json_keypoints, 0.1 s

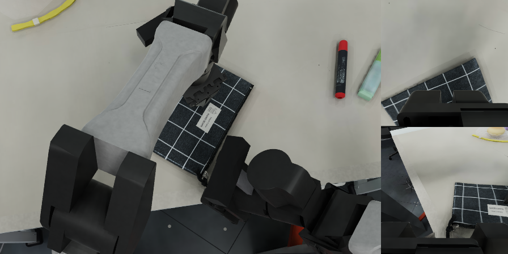R 210 -14 30, 44 67 -60, 82 -57 -2, 35. L 377 -33 31, 19 3 -98, 38 -92 4, 0. Camera 113 47 687, 32 -7 -95, -21 -98 0
{"right": {"points": [157.2, -93.9, 101.5, 187.6, 1.6, 30.1, 232.8, -29.5, 28.9]}, "left": {"points": [353.9, -36.5, 148.9, 380.4, -42.1, 31.6, 372.7, -23.6, 30.7]}}

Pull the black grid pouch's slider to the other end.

{"right": {"points": [160.0, -94.5, 106.5, 193.1, 1.5, 36.8, 238.7, -30.3, 36.9]}, "left": {"points": [354.0, -36.6, 148.9, 380.4, -42.1, 31.5, 372.7, -23.6, 30.6]}}
